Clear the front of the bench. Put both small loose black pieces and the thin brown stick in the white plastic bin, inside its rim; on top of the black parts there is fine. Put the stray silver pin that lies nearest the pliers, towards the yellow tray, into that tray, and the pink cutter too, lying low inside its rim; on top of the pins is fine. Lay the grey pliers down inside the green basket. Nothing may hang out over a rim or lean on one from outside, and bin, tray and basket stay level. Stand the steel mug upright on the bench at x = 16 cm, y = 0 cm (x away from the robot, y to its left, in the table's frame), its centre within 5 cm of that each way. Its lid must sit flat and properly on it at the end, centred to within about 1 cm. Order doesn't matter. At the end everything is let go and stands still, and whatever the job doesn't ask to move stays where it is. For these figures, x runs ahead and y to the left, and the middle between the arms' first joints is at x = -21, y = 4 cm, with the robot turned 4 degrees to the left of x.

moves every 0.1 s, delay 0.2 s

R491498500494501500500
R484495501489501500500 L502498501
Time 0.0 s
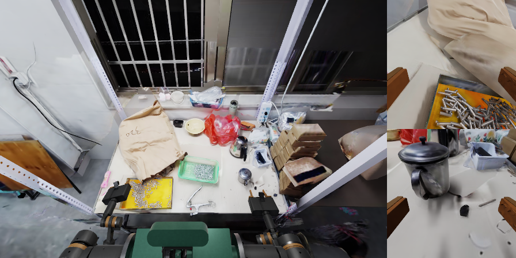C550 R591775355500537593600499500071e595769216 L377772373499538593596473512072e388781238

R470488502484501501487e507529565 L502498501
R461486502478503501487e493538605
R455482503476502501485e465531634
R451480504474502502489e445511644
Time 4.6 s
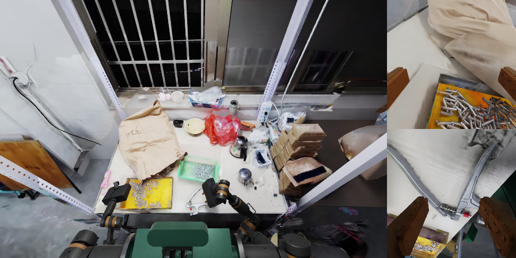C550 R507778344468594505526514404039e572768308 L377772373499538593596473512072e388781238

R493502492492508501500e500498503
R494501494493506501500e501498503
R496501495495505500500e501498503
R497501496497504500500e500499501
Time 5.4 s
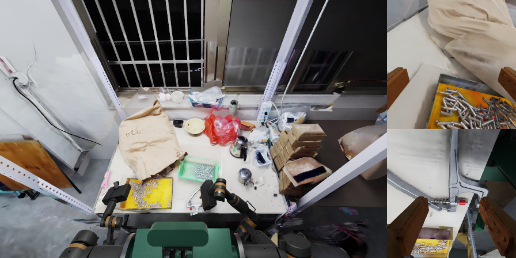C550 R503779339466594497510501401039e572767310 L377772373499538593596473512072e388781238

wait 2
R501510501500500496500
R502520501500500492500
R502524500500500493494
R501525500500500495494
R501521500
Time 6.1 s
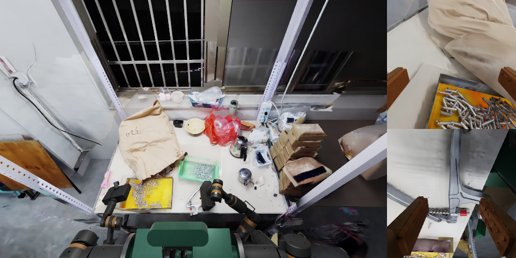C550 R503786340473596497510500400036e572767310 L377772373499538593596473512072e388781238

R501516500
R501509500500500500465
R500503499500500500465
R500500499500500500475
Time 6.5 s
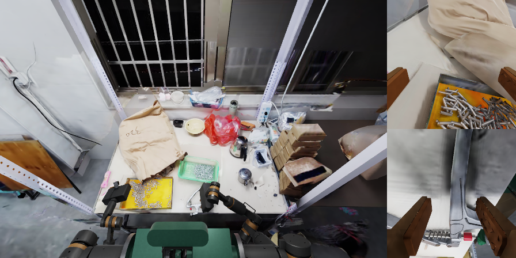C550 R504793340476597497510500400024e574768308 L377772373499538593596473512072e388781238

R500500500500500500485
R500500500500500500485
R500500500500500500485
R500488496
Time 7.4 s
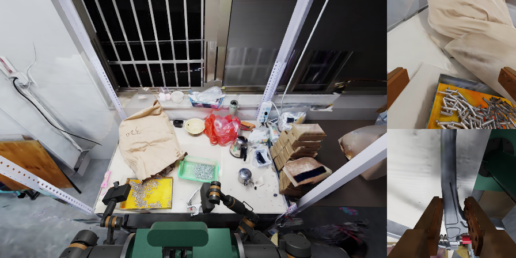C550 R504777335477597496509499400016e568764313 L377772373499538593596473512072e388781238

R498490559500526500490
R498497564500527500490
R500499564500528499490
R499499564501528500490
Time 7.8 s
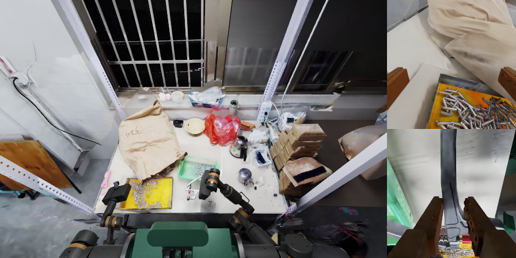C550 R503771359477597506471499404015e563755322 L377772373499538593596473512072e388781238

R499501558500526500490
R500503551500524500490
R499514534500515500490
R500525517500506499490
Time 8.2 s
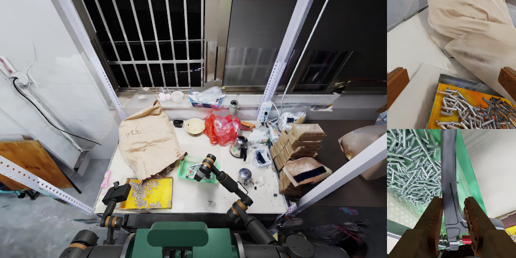C550 R503772385482597515435500424015e561749328 L377772373499538593596473512072e388781238

R501531507
R500534501
R500528499
R501522499
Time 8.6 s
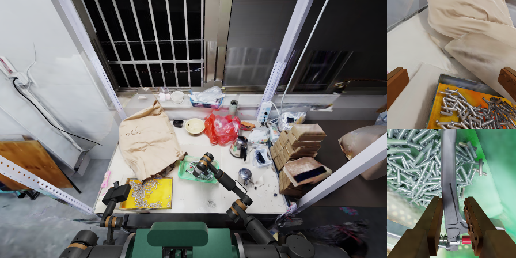C550 R502784390483597517431500428015e560749327 L377772373499538593596473512072e388781238

R500511500500500500517
R500503499500500500517
R500500500500500500512
hold
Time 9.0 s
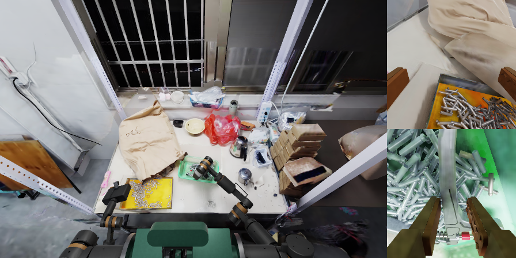C550 R502789390483597517431500428031e561752325 L377772373499538593596473512072e388781238

hold
hold
R500488500
R500476500
R501461497
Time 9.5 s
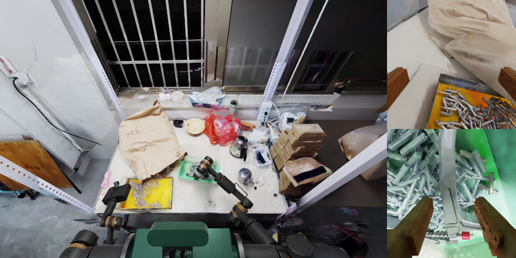C550 R503788390484597516431501428032e561751326 L377772373499538593596473512072e388781238

R502449493
R510457476
R517469459
R515479460500500501507
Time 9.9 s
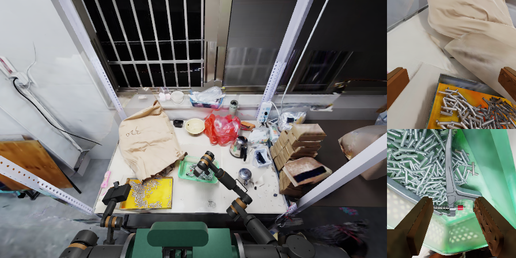C550 R505769384483597517431501428032e560748328 L377772373499538593596473512072e388781238

R513484465500500501507
R510489475
R506492483
R503496491
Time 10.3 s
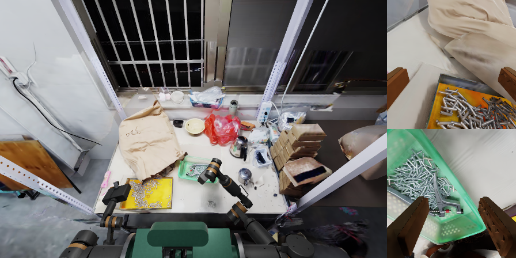C550 R511762369483597517431501428039e560751325 L377772373499538593596473512072e388781238

hold
hold
hold
R500501501e501500500
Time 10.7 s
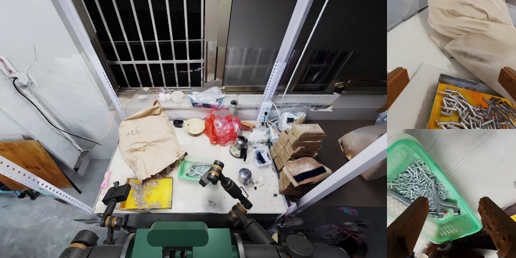C550 R512761367483597517431501428039e560752324 L377772373499538593596473512072e388781238

R501501501501498500500e502501499
R504502501502496499500e503503498
R506504502502495499500e504504498
R507505503503494498500e505505497
R508505503504493498500e506506496
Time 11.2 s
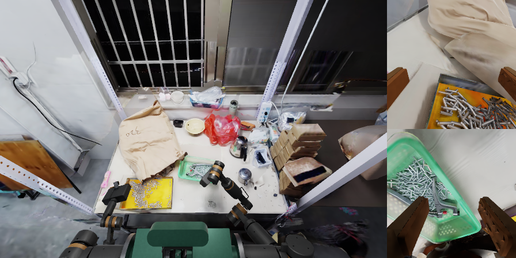C550 R513761367483597518435502424039e561753324 L377772373499538593596473512072e388781238

R510506503504491498500e508507495
R512507504505490497500e509508495
R514507504506489496500e509508494
R515508503506488495500e510509493
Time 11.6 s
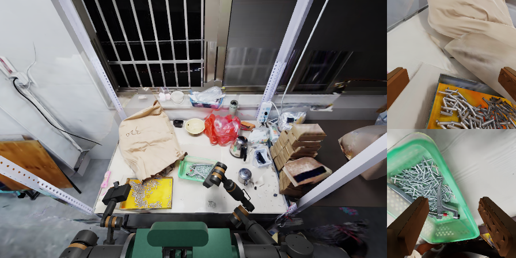C550 R518764369484596523446510417039e564756321 L377772373499538593596473512072e388781238

R516508503506487495500e511509492
R518508503506486494500e512510491
R519509503506485493500e512510491
R520509502507485493500e513511489
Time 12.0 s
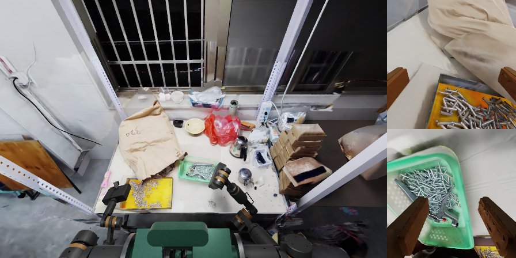C550 R525767370486595529466523409039e569761318 L377772373499538593596473512072e388781238

R520508501507484492500e514511488
R521508500506483491500e514510489
R522508500507483490500e515510487
R522508499507484489500e515511486
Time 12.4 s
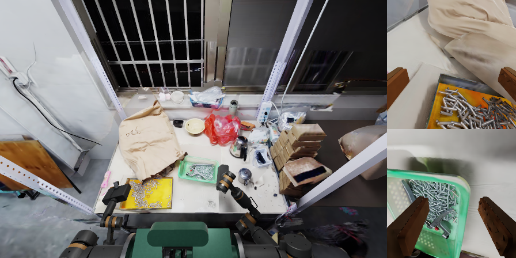C550 R534770371490593536494535407039e575765313 L377772373499538593596473512072e388781238

R523507498506483489500e514510486
R523506498506482489500e515509486
R523505497506483488500e515509486
R523504496505483487500e514508486
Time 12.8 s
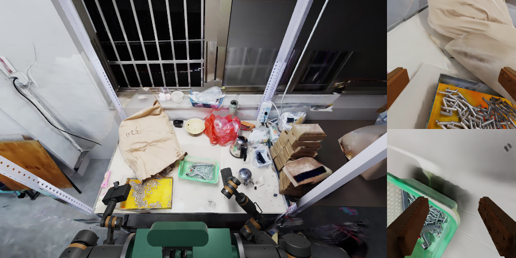C550 R544773371495590543525543413039e581770307 L377772373499538593596473512072e388781238

R522504496505483487500e514507485
R522503495505483486500e515507485
R521503494504484486500e514506485
R520502494503485487500e514506485
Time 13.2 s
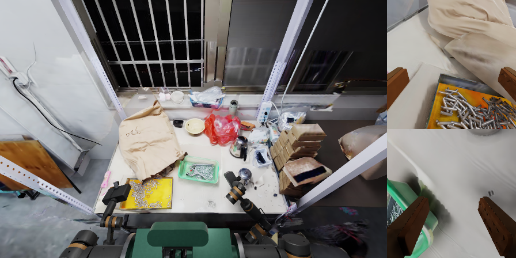C550 R554774369501586550556541428039e587773301 L377772373499538593596473512072e388781238

R520501494503485487500e514505485
R519500494503485486500e513505485
R518500494503486487500e513504486
R516499494502487488500e512503486
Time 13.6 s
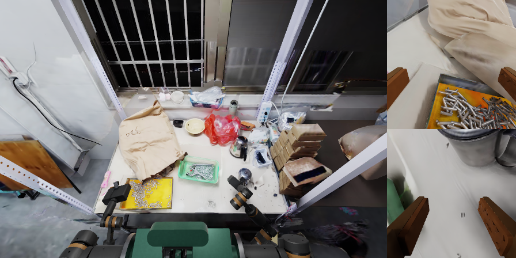C550 R563775366507583555579530446039e593776294 L377772373499538593596473512072e388781238

R516499493502488488500e511503488
R514499494502489489500e510502488
R513499494501490490500e509502490
R511498495501491491500e508501492
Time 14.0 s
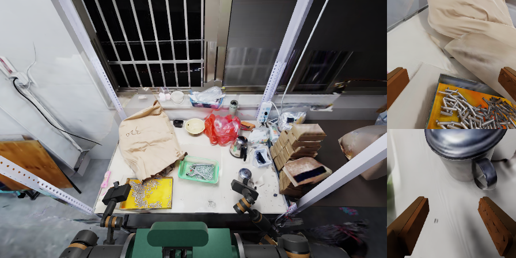C550 R569774364511580560592515463039e598777289 L377772373499538593596473512072e388781238

R509499496501493492500e506501493
R507499497501494493500e505501494
R506499497500495494500e504500496
R504499498500497496500e503500497
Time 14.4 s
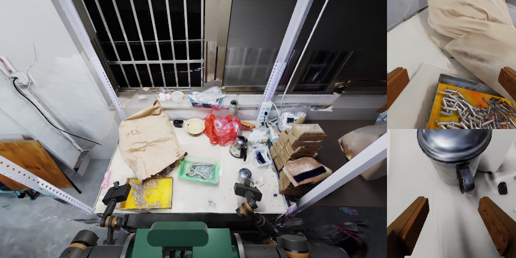C550 R573773362513577562597504475039e601777285 L377772373499538593596473512072e388781238

R502499499e502500498
Re501500499
hold
hold
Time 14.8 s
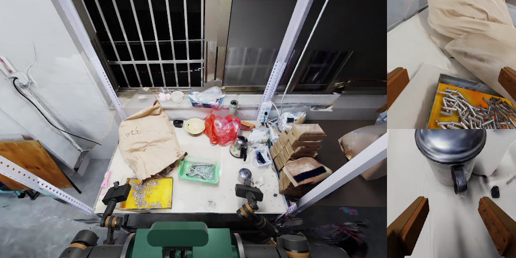C550 R575773361514576563597501477039e603777283 L377772373499538593596473512072e388781238

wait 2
R504506504500493500500
R507511508500488500500
R511516511499488499491
R510520515499487499491
R508518514500493499494
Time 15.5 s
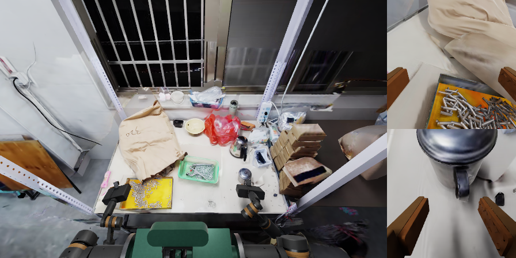C550 R576777365504577564600501493034e610776279 L377772373499538593596473512072e388781238

R506515512
R502508506500500500470
R500502500500500500471
R500500500500500500481
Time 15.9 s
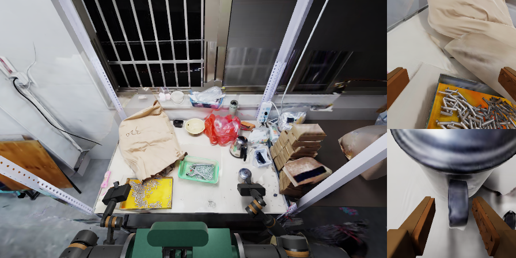C550 R578783370501577564600500499019e616775275 L377772373499538593596473512072e388781238

R500500500500500500489
R500500500500500500489
R500500500500500500489
R500492500
R499484499
R494483490500498500490
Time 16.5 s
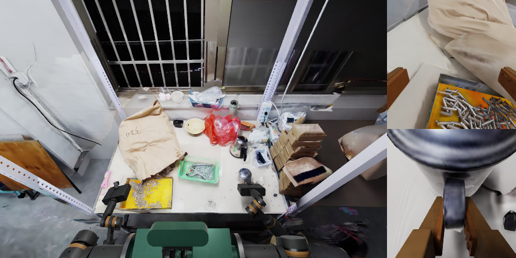C550 R579783369501577563600499499011e616775276 L377772373499538593596473512072e388781238

R488485481500495500490
R483492473500493500490
R480498466500492500490
R478501463500491501490
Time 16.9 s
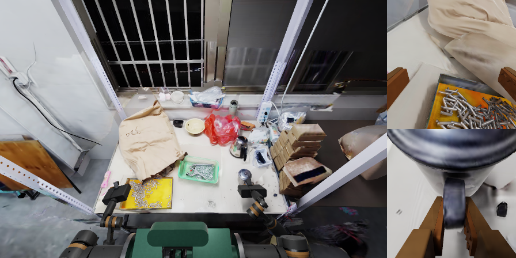C550 R574776362497577564600500505011e615775276 L377772373499538593596473512072e388781238

R477501463500490501490
R475501465500490500490
R471501468500490500490
R465501474499489500490
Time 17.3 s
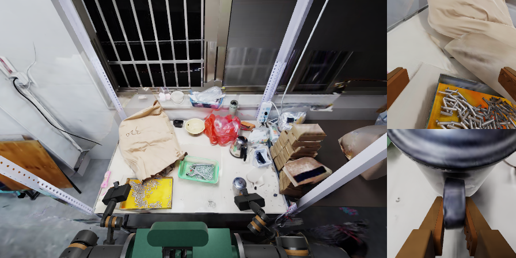C550 R564776346488576563598500519011e614776268 L377772373499538593596473512072e388781238

R462500480499488500490
R459499489500489500490
R457500495500490500490
R456499502501490501490
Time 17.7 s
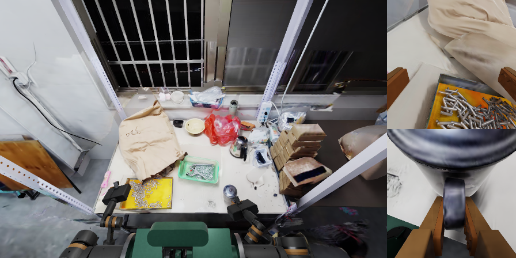C550 R548777337478577559594500535011e609778268 L377772373499538593596473512072e388781238

R458499506501491501490
R461499508500492500490
R462499508500492500490
R467499507500493500490
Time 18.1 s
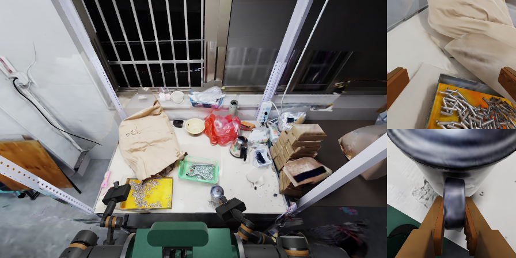C550 R530777339469577556588500548011e599779276 L377772373499538593596473512072e388781238

R472501506500493500490e491496522
R480507505500495500490e502496514
R487512504
R494513502
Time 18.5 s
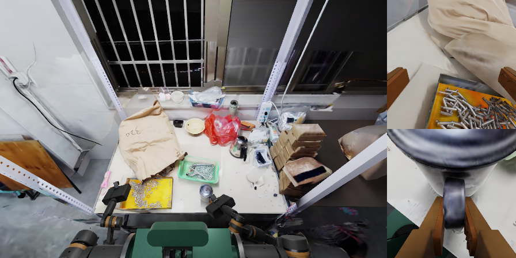C550 R517777342463577552582501557011e593779283 L377772373499538593596473512072e388781238

R498511500
R500507500
R501502500e506499502
Re505499503
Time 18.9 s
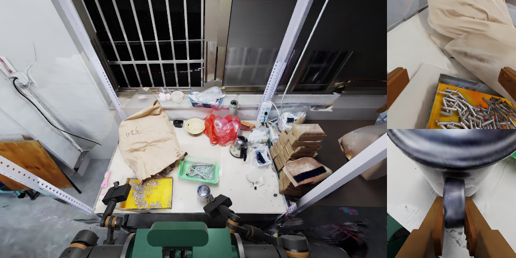C550 R515782342464577552582500557011e595779283 L377772373499538593596473512072e388781238

hold
hold
hold
R500501500
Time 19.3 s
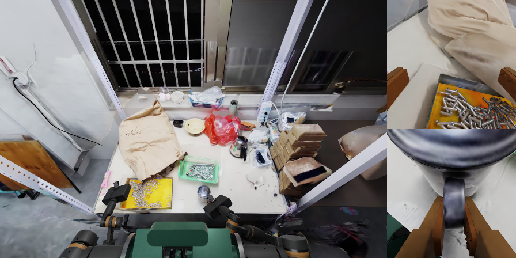C550 R515782342464577552582500557011e596778283 L377772373499538593596473512072e388781238

R500502500
R500503500
R500503500
R500503500
R500504500
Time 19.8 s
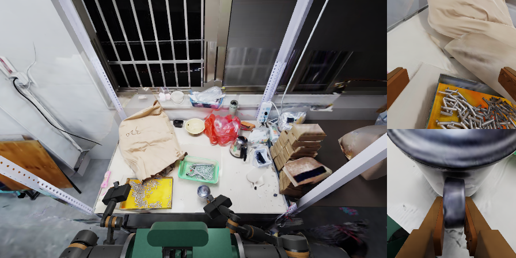C550 R515783342464577553582500557011e596778283 L377772373499538593596473512072e388781238

R500504500
R500503499
R500500500
R500500500
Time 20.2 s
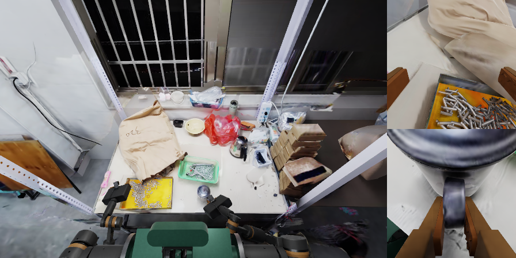C550 R515783343463576553582500557011e597778282 L377772373499538593596473512072e388781238

hold
hold
R500500500500500500519
R500500500500500500519
R500501500500500500513
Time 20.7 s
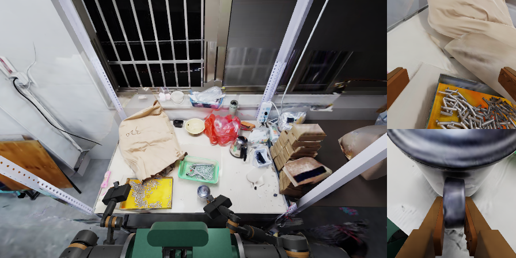C550 R515784343463576553582500557016e597778282 L377772373499538593596473512072e388781238

hold
hold
hold
R507494491
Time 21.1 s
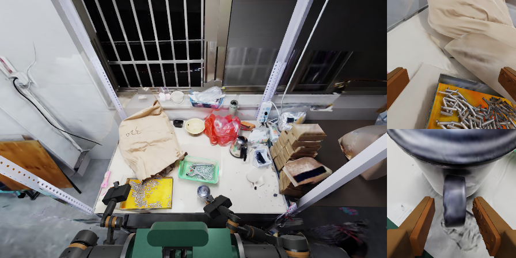C550 R515784342463577553582500557029e597779282 L377772373499538593596473512072e388781238

R513488482
R526490487497507501500
R539492495493515502500
R544497507490521503500
R546502518489525504500
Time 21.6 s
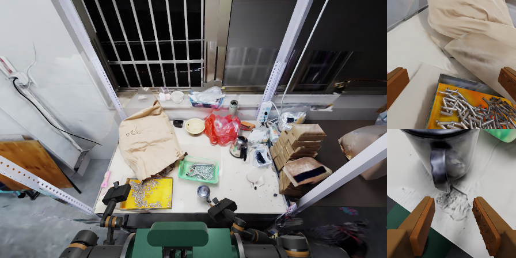C550 R527780337469579552588503547029e598779279 L377772373499538593596473512072e388781238

R547503521489526503500
R548503521489527503500
R547502521489526504500
R547502521489526504500
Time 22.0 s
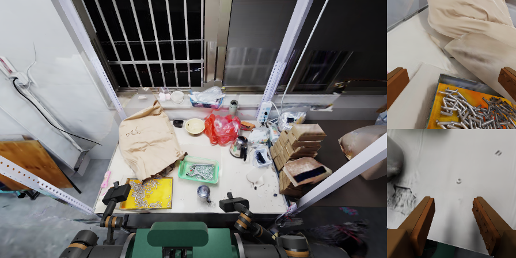C550 R548782345485587546599514507029e596779280 L377772373499538593596473512072e388781238

R547502521489526503500
R546503521489526503500
R546503521489526504495
R547503520488526504495
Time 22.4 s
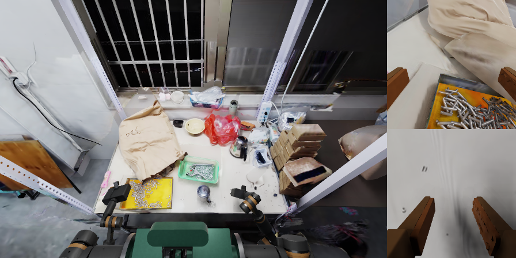C550 R569784353497594534592516465029e593778288 L377772373499538593596473512072e388781238

R548502521488526503500
R547503522489526503500
R547502521489526503500
R547502520489526503500
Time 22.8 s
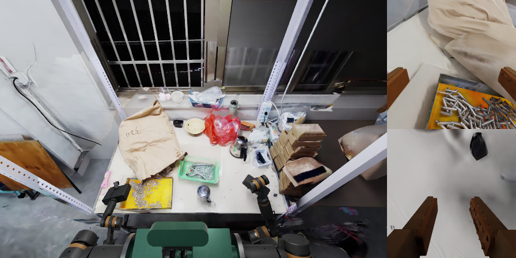C550 R590785362502599516570510429025e594773301 L377772373499538593596473512072e388781238

R537506517491521503500
R528511513492517502500
R516515507496509501500
R507517502
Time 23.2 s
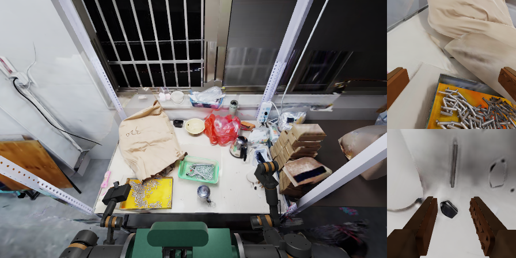C550 R606789368500600500542500409025e598768309 L377772373499538593596473512072e388781238

R503510500
R501502500
hold
hold
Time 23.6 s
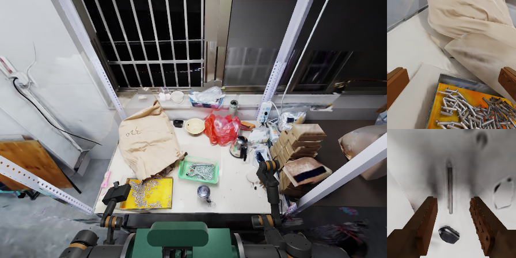C550 R608793369500600500540500409025e600768309 L377772373499538593596473512072e388781238

R500502501
R501503501
R501502501
R501501501
R501502502
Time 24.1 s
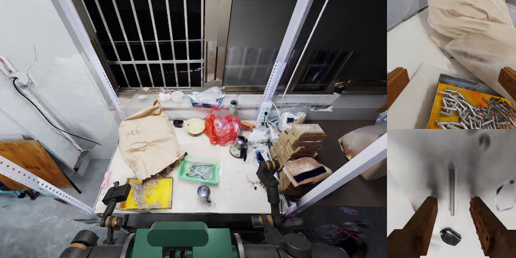C550 R608793370500600500541500409025e600768309 L377772373499538593596473512072e388781238

R501502502
R501502501
R501502501
R501501501
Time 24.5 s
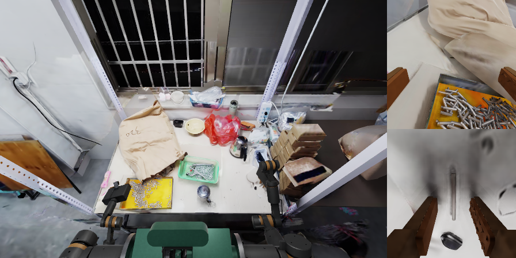C550 R608794371500600500541500409025e600768309 L377772373499538593596473512072e388781238

R501502501
R500503500
R500503500
R500503500
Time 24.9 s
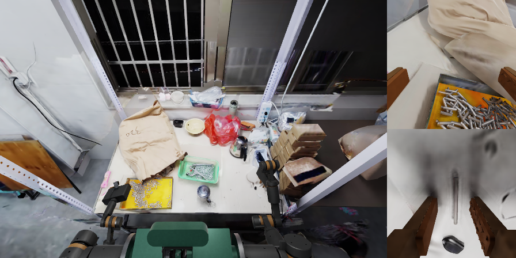C550 R609795371500600500541500409025e600768309 L377772373499538593596473512072e388781238

R500503500
R500503500
R500500500
R500500500
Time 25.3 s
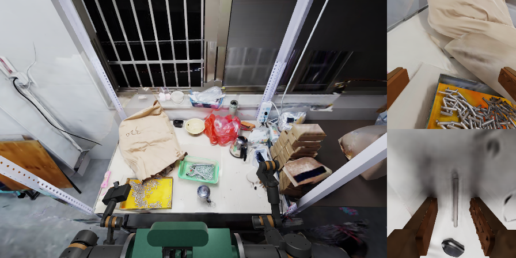C550 R609795371500600500541500409025e600769309 L377772373499538593596473512072e388781238

R500501499
R500499499
R500498500
hold
R500500500500500500475
R500500500500500500475
R500500500500500500484
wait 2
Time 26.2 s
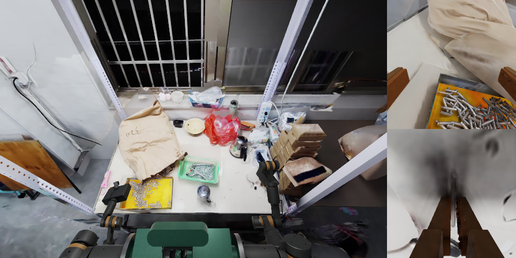C550 R609795371500600500541500409002e600769309 L377772373499538593596473512072e388781238

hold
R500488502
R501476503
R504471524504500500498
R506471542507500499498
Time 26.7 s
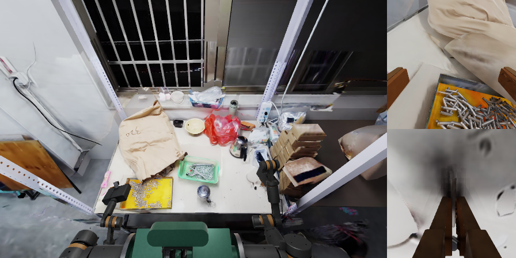C550 R609791371500600499541499409002e601766312 L377772373499538593596473512072e388781238

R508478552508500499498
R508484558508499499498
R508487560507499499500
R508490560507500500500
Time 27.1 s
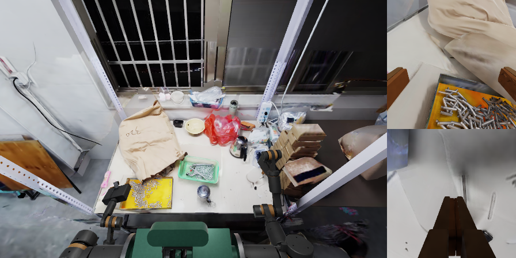C550 R612781393501599511541510409000e602756323 L377772373499538593596473512072e388781238

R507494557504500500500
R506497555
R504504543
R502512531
